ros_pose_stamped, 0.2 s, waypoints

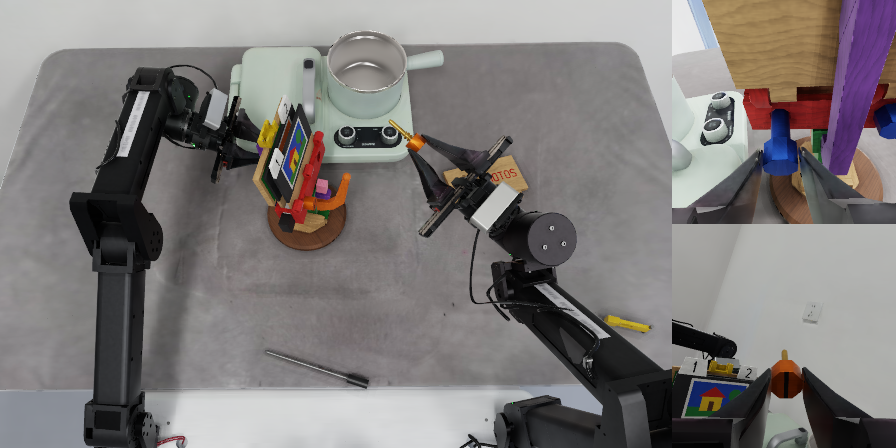R 348 -131 329, 57 75 32, 68 -66 32, 22. L 469 99 140, -14 -94 -30, -98 17 -7, 24. Camera -12 -12 873, 42 -1 -91, -1 -100 0
right_pose: {position: {x: 0.3476, y: -0.1308, z: 0.3290}, orientation: {x: -0.470, y: -0.343, z: -0.780, w: 0.232}}
right_gripper: {position: 0.0219}
left_pose: {position: {x: 0.4695, y: 0.0994, z: 0.1402}, orientation: {x: 0.504, y: -0.631, z: 0.400, w: 0.434}}
left_gripper: {position: 0.0239}

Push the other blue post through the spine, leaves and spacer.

right_pose: {position: {x: 0.3866, y: -0.1126, z: 0.2970}, orientation: {x: -0.464, y: -0.456, z: -0.743, w: 0.159}}
right_gripper: {position: 0.0000}
left_gripper: {position: 0.0189}
